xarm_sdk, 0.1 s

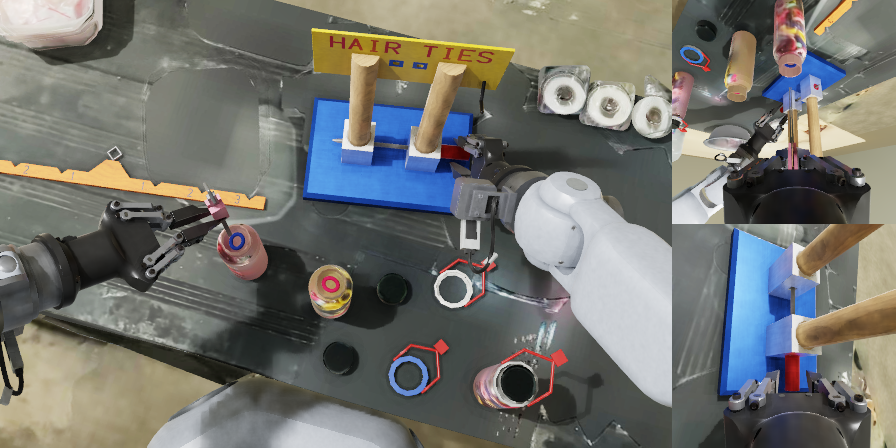R 539 -94 61, 46 37 -81, 83 13 53, 34. L 326 152 287, 59 -61 -53, 71 70 -1, 11. Camera 165 -23 1134, 21 6 -98, 26 -97 0
right.set_servo_cartesian([539.2, -94.5, 61.0, 146.5, -14.5, 108.6])
right.set_gripper_position(321)
left.set_servo_cartesian([325.6, 151.7, 286.9, -179.0, 58.1, 135.3])
left.set_gripper_position(103)

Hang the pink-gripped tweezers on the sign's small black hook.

right.set_servo_cartesian([523.5, -104.5, 85.2, 146.8, -15.1, 108.5])
right.set_gripper_position(324)
left.set_servo_cartesian([329.8, 139.6, 288.8, -179.2, 58.1, 132.7])
left.set_gripper_position(0)
